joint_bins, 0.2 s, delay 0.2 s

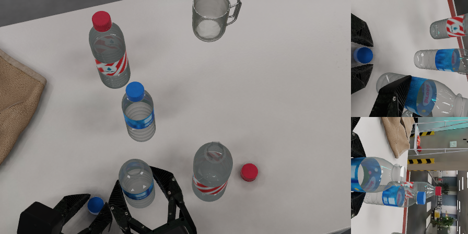R joints -1 -26 61 -110 -20 3 -52, 391 15 80, 95 18 -26, 19 -98 0, 53. L joints -13 59 -55 -121 49 20 17, 379 93 19, 60 -51 -62, -64 -76 0, 32. Camera 154 7 824, 40 -11 -91, -26 -96 0

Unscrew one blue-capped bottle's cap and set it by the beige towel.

128 128 128 128 128 128 128 118 128 128 128 128 128 128 128 135
